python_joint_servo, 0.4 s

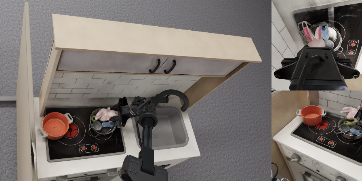R joints -31 11 12 27 67 61, 320 -113 86, 24 32 -92, -95 25 -16, 27. Camera 14 249 889, 39 -47 -79, -26 -88 39
arm.servo_j([-0.539, 0.189, 0.205, 0.473, 1.163, 1.066])
arm.gripper.move(0.027)

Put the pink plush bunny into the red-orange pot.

arm.servo_j([-0.529, 0.179, 0.200, 0.455, 1.171, 1.062])
arm.gripper.move(0.000)
